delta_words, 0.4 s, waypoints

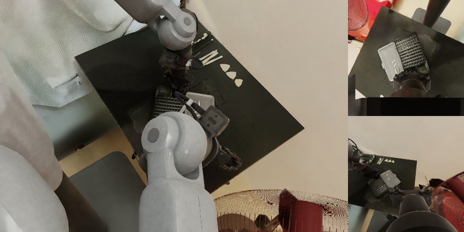R 124 675 320, 38 84 39, 71 1 -71, 89. L 27 835 571, 5 99 -10, -90 8 42, 5. Camera 850, 1 86 52, 100 -1 0

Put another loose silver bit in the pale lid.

L left 2 up 16 away 2 tipaway 0 close 4
